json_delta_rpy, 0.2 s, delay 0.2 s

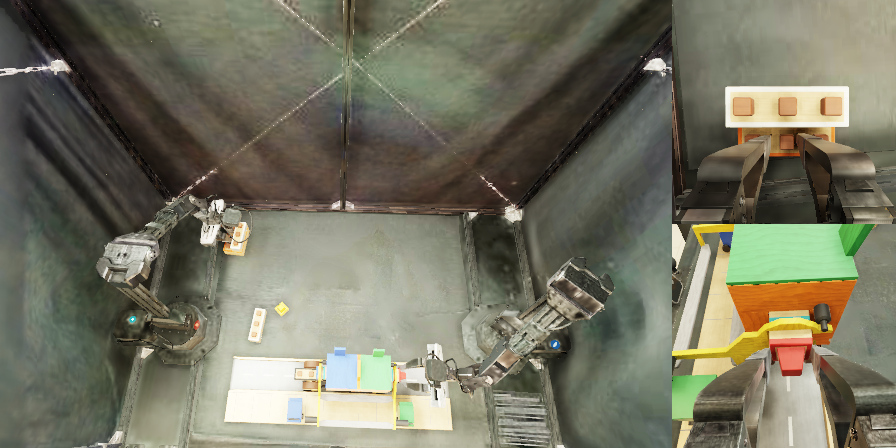R -122 -167 114, 1 87 -49, 100 -1 0, 31. L 304 374 44, -4 -38 -93, -100 9 1, 23. Camera -224 7 1240, 44 1 -90, 3 -100 0

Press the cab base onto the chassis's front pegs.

{"right": {"position": {"x": -0.6, "y": 0.0, "z": 0.4}, "grip": 0.00}, "left": {"position": {"x": -0.9, "y": -0.8, "z": 1.2}, "rotation": {"roll": -0.1, "pitch": -0.1, "yaw": -0.3}, "grip": 0.00}}
